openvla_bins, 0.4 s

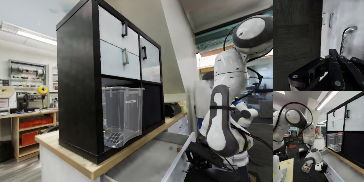R 302 413 595, -21 94 26, -77 -33 55, 2. Camera 284, -6 -100 4

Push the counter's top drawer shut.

97 131 150 134 129 135 6
